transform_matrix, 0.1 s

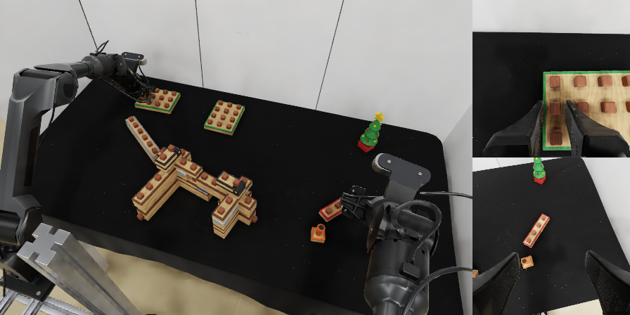R 233 -345 225, 66 -10 -75, -16 -99 0, 79. L 580 384 31, 50 3 -87, 6 -100 0, 25. Camera -133 -193 736, 60 20 -77, 32 -95 0
right matrix: 0.738 -0.158 0.656 0.233 -0.120 -0.988 -0.103 -0.345 0.664 -0.003 -0.748 0.225; gripper: 0.079
left matrix: 0.864 0.064 0.500 0.580 0.057 -0.998 0.030 0.384 0.501 0.002 -0.865 0.031; gripper: 0.025

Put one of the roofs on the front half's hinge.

right matrix: 0.738 -0.157 0.656 0.233 -0.118 -0.988 -0.103 -0.345 0.664 -0.002 -0.748 0.225
left gripper: 0.000
